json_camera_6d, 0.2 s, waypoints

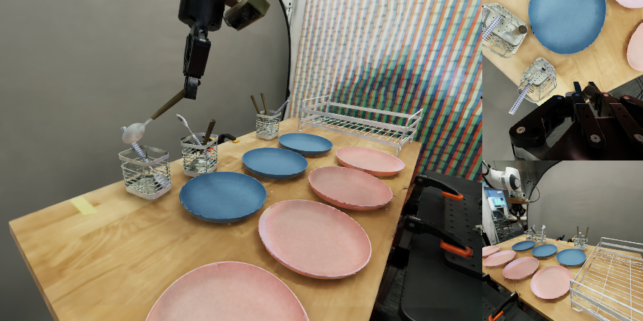R -96 -129 439, -20 94 27, 32 32 -89, 13. Camera 319, 3 -91 -42
{"arm": {"position": [-0.096, -0.129, 0.439], "rotation": [0.924, 0.095, 0.370, 0.323, 0.322, -0.890], "gripper": 0.013}}

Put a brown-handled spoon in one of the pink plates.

{"arm": {"position": [-0.046, -0.061, 0.397], "rotation": [0.782, 0.162, 0.601, 0.547, 0.283, -0.788], "gripper": 0.000}}
